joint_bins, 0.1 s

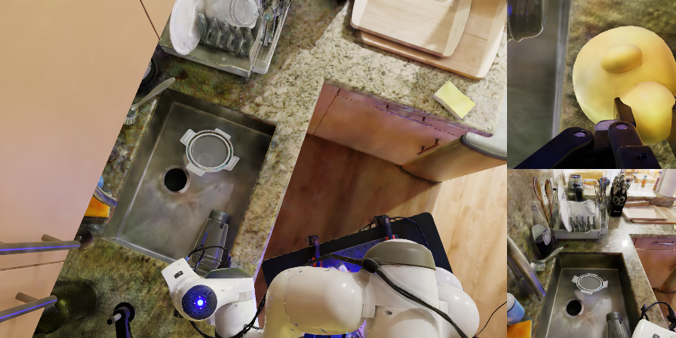R joints 23 13 45 -137 -15 163 19, 185 540 216, 3 28 -96, -87 48 12, 25. Camera 274 299 1387, 16 -4 -99, -28 -96 0

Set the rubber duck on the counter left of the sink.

129 129 127 128 126 129 129 0
